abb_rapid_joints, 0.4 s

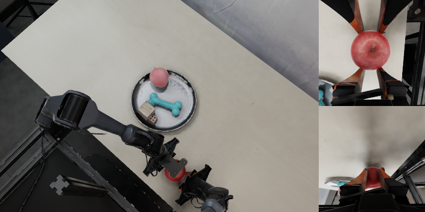R joints -15 87 -19 46 45 45, 152 -207 39, -1 50 -87, -100 0 1, 31. L joints -70 119 -80 -6 45 28, 152 -112 36, 3 -21 -98, -100 3 -3, 31. Camera 37 -187 1177, 22 19 -96, 66 -75 0
T_ROB_R: MoveAbsJ [-15.1,86.8,-19.3,46.1,45.1,44.8], vmax, fine, tool0;
T_ROB_R: g_MoveTo 31.0;
T_ROB_L: MoveAbsJ [-69.9,118.6,-80.0,-6.2,44.7,28.1], vmax, fine, tool0;
T_ROB_L: g_MoveTo 31.5;

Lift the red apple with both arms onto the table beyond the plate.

T_ROB_R: MoveAbsJ [-15.3,88.7,-18.5,49.0,44.4,43.0], vmax, fine, tool0;
T_ROB_R: g_MoveTo 30.8;
T_ROB_L: MoveAbsJ [-70.5,118.9,-80.5,-6.9,41.0,28.6], vmax, fine, tool0;
T_ROB_L: g_MoveTo 31.2;
